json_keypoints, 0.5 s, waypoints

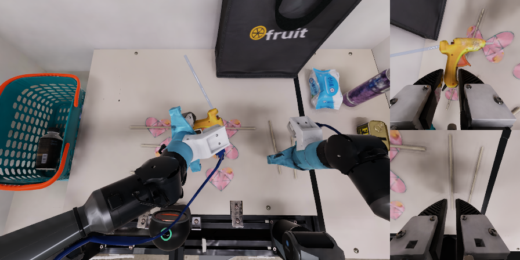R 208 -288 47, 7 0 -100, 9 -100 0, 18. L 291 -18 107, 62 -20 -76, -78 -30 -55, 32. Camera 143 -25 585, 28 1 -96, 1 -100 -1
{"right": {"points": [199.0, -288.5, 166.3, 205.9, -269.3, 46.6, 209.2, -306.7, 46.7]}, "left": {"points": [216.7, 5.1, 198.9, 270.8, -26.1, 93.2, 310.8, -10.7, 121.7]}}

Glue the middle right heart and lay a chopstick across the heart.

{"right": {"points": [197.6, -289.7, 163.3, 203.7, -269.7, 43.6, 206.9, -307.8, 43.5]}, "left": {"points": [218.5, 3.3, 193.5, 283.6, -23.5, 95.8, 299.3, -17.6, 106.7]}}
